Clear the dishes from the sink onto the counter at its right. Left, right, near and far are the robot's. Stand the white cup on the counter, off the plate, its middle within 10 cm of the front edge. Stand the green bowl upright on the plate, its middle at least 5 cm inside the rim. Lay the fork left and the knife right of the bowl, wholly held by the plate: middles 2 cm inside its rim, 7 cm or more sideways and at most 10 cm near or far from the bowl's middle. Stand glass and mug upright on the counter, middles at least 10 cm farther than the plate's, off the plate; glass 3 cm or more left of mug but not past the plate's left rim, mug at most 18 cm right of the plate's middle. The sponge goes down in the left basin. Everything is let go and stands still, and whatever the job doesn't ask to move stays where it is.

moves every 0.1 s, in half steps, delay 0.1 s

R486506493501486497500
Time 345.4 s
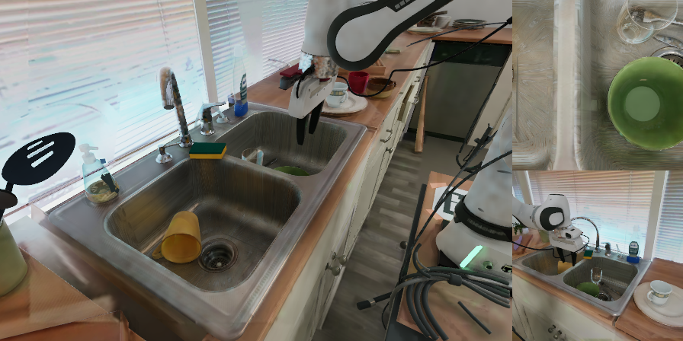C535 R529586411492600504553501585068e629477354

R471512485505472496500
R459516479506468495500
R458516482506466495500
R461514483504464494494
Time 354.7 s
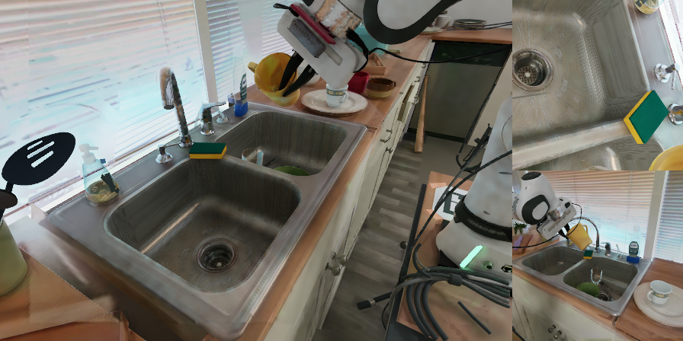C535 R513554410447583518441449562012e648480348

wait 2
R495498509498502501490e493498503
R489496529494506501490e476492509
R480496560488510499490e451486519
R473496592482514500490e427482532
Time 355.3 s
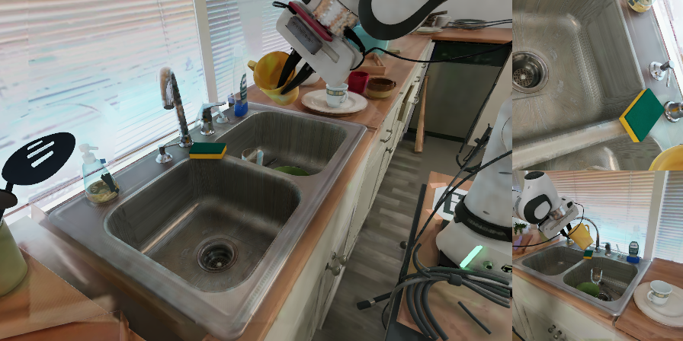C535 R511554416447583516444451567012e643479351

R468498619477520502490e409484547
R470502642473522504490e402488564
R472508661472524506490e399498581
R478514683471524514490e399510600
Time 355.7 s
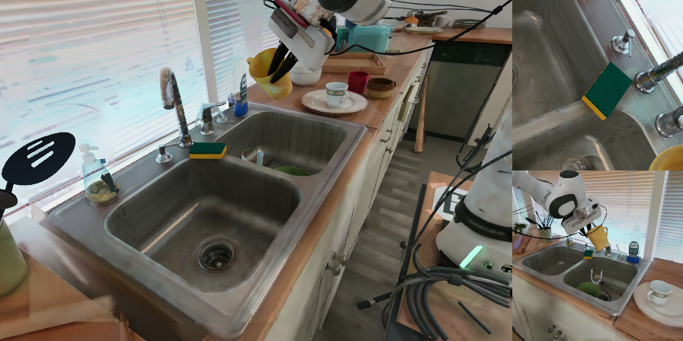C535 R505555450446584509462466586012e622478367

R491522701471524518490e408524614
R508530710471524523490e421538628
R524532716475524527490e439552633
R540538713480524532490e463564637
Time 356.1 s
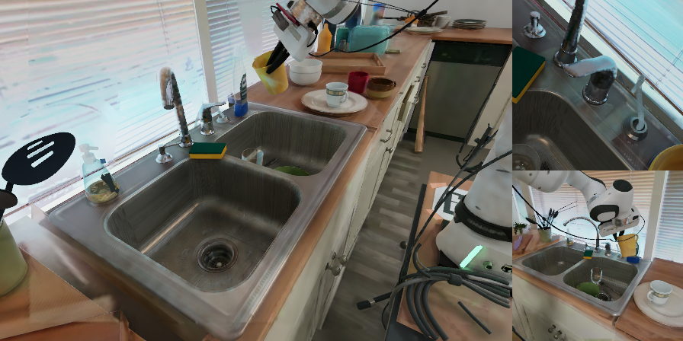C535 R508561490435576505482478596012e609484388

R555542702486522531490e480572631
R564540682489520529490e494578618
R575536664494520529490e508576602
R579532640498516528490e518572585
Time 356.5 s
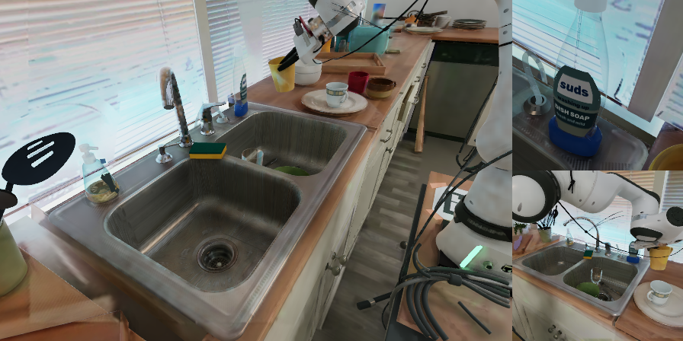C535 R526572533421560513505485599012e607500414

R569528609499514522490e518562567
R549518576499510516490e515548546
R524506542500506509490e509526524
R505496511e503508507
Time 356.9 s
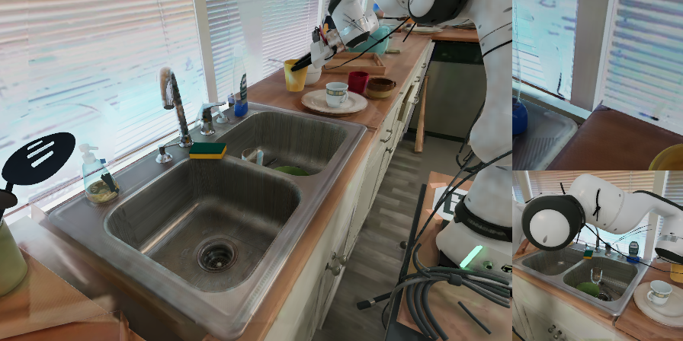C535 R536577548416552519513486598012e610509424

R496494497
R496496495
hold
hold
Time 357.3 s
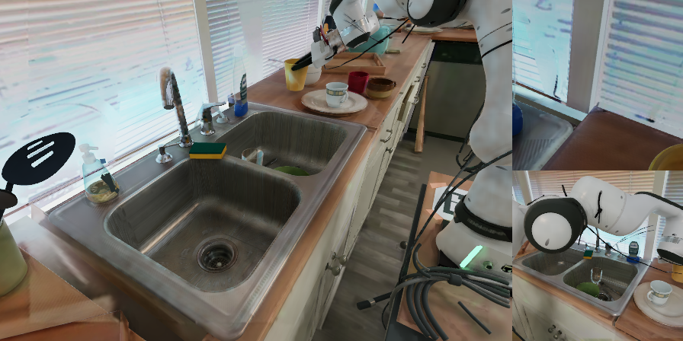C535 R536576548416551519513486598012e610510425

hold
R499514498
R499530498
R498532501
R499524503
R499508503
